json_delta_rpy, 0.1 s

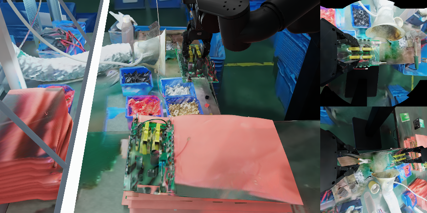R 336 -321 196, 4 49 -87, 100 -8 0, 38. L 331 27 153, 3 -25 -97, -99 -13 1, 57. Camera 389 1112 800, 6 -76 -64, -100 -7 0

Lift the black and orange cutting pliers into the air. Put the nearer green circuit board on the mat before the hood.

{"right": {"grip": 0.00}, "left": {"position": {"x": 0.8, "y": -13.2, "z": -5.6}, "grip": 0.15}}
